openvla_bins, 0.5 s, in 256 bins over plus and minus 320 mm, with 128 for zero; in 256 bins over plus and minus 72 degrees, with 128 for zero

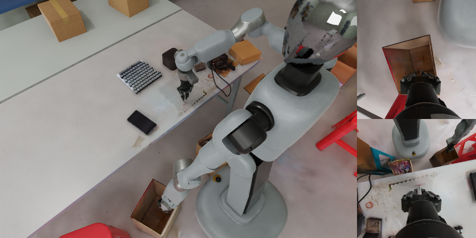R 37 -115 1400, 0 57 82, -85 43 -30, 17. L -108 565 1519, -23 48 85, 74 65 -16, 16. Camera 1105, 0 -57 -82

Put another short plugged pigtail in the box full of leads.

128 130 130 128 128 128 43 128 128 128 128 128 128 43
